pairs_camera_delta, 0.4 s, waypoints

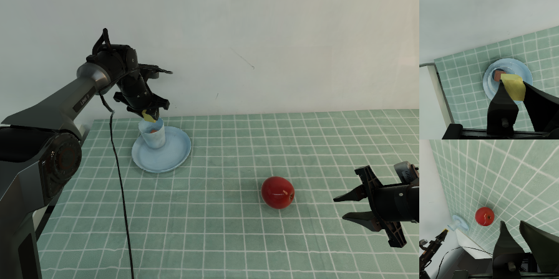R 280 139 485, -39 31 87, 34 92 -17, 30. L -167 -71 664, 10 41 91, 97 17 -18, 28. Camera 570, -4 -67 -75

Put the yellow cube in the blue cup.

R: position x=+0 y=+0 z=+0 grip=-1 | L: position x=-6 y=+0 z=+9 rotation rx=+0.1 ry=+0.5 rz=-0.5 grip=-5
